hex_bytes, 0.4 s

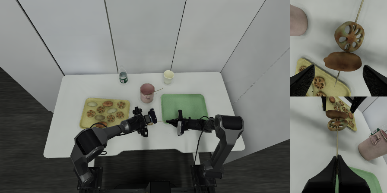R 158 969 392, -87 40 29, 0 -59 81, 1. L -14 950 387, 1 92 40, 25 38 -89, 86. Camera 1034, 1 86 50, 100 -2 0

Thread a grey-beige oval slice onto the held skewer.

800800800800800800FFF62971D71D65B73E6C61F8
